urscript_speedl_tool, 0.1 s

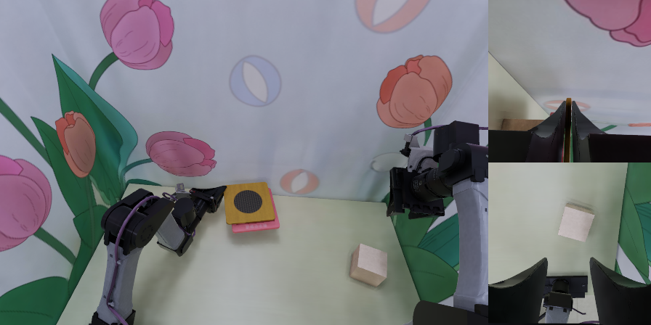R 383 511 345, 4 90 43, 99 1 -12, 49. L -70 711 574, 39 0 92, 0 -100 0, 6. Camera 815, 1 71 71, 100 -1 0

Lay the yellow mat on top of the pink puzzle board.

speedl(in_tool([0.000, 0.000, 0.000, 0.00, 0.00, 0.00]), a=5) # right
rq_move(109) # right
speedl(in_tool([-0.005, -0.017, 0.002, 0.00, 0.00, 0.00]), a=5) # left
rq_move(255) # left
